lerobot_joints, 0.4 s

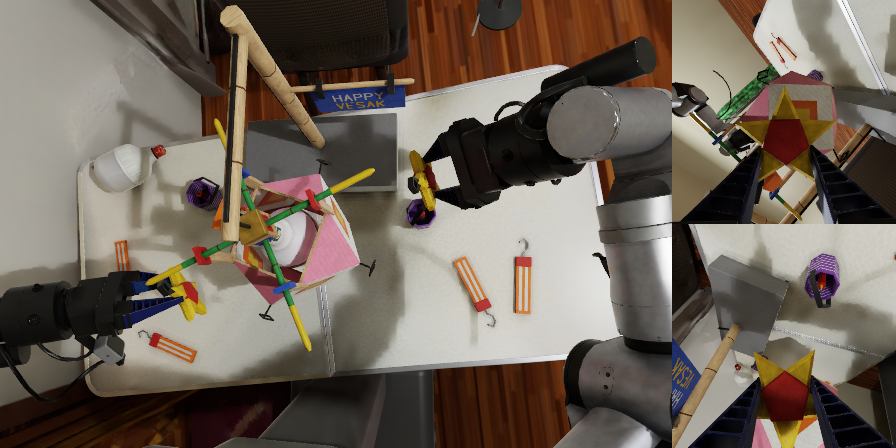R joints -49 -58 23 -69 -99 87 -11, 433 -229 254, 5 55 -83, -92 -29 -25, 49. L joints 19 70 8 -120 -47 -60 124, 250 170 312, 12 -89 -44, 55 43 -72, 48. Camera 284 -201 903, 11 19 -98, 0 -98 -19
{"right_j1.pos": -49.4, "right_j2.pos": -57.6, "right_j3.pos": 23.0, "right_j4.pos": -69.1, "right_j5.pos": -99.4, "right_j6.pos": 87.4, "right_j7.pos": -10.9, "right_grip.pos": 47, "left_j1.pos": 18.6, "left_j2.pos": 69.8, "left_j3.pos": 8.1, "left_j4.pos": -120.4, "left_j5.pos": -46.9, "left_j6.pos": -59.6, "left_j7.pos": 123.7, "left_grip.pos": 46}

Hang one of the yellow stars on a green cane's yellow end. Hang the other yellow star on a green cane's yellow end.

{"right_j1.pos": -53.7, "right_j2.pos": -54.1, "right_j3.pos": 19.9, "right_j4.pos": -60.8, "right_j5.pos": -106.7, "right_j6.pos": 93.3, "right_j7.pos": -14.9, "right_grip.pos": 41, "left_j1.pos": 17.0, "left_j2.pos": 68.9, "left_j3.pos": 10.8, "left_j4.pos": -119.4, "left_j5.pos": -45.2, "left_j6.pos": -62.8, "left_j7.pos": 127.8, "left_grip.pos": 41}
